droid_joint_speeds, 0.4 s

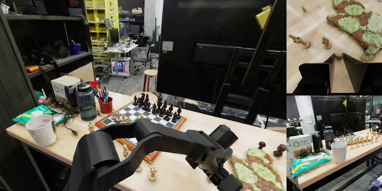R joints -41 123 89 -21 0 0, 402 -355 47, 42 -38 -82, -67 -75 0, 17. Camera 13 -218 524, 82 31 -48, 38 -93 4

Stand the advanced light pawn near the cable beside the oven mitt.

[0.00, -0.02, -0.02, 0.03, 0.01, 0.01, 0.64]
